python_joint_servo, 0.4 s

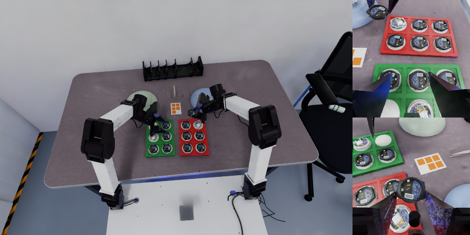R joints 14 110 76 -27 -36 -47, 409 -90 84, 22 67 -71, 95 -32 -1, 46. L joints -17 106 73 -40 41 66, 337 80 84, -1 -70 -72, -100 -1 3, 60. Camera -169 34 919, 55 -2 -83, -6 -100 -1
right.servo_j([0.248, 1.928, 1.331, -0.467, -0.627, -0.828])
right.gripper.move(0.046)
left.servo_j([-0.302, 1.858, 1.269, -0.702, 0.720, 1.158])
left.gripper.move(0.060)

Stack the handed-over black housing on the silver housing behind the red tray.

right.servo_j([0.097, 1.915, 1.307, -0.446, -0.622, -0.812])
right.gripper.move(0.033)
left.servo_j([-0.247, 1.668, 1.016, -0.620, 0.722, 1.156])
left.gripper.move(0.061)
